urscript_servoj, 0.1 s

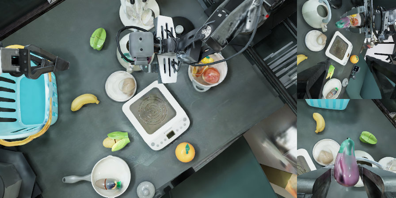R joints 11 -9 34 -46 50 66, 39 -91 153, 46 46 -76, 84 -51 19, 37. L joints 30 -14 15 -40 60 -7, 79 79 301, -25 -70 -67, -58 -44 69, 62. Camera -125 3 703, 11 -8 -99, -58 -82 0
servoj([0.1915, -0.1598, 0.5879, -0.7964, 0.8658, 1.1453]) # right
rq_move(102) # right
servoj([0.5199, -0.2427, 0.2565, -0.7043, 1.0508, -0.1193]) # left
rq_move(0) # left

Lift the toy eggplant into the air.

servoj([0.2094, -0.1100, 0.5022, -0.9702, 0.8607, 1.2287]) # right
rq_move(255) # right
